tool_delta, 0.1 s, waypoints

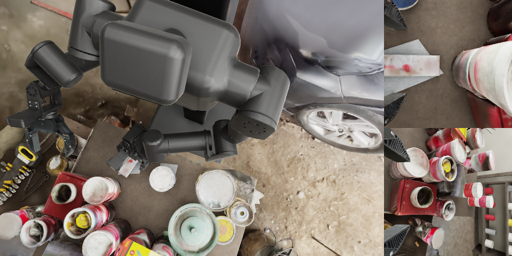R -491 754 67, -11 57 -81, -99 0 14, 108. L -283 1015 67, -27 90 -35, -82 -3 57, 108. Camera 1069, 0 97 22, 100 0 0

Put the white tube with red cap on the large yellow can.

L499499501501500502500
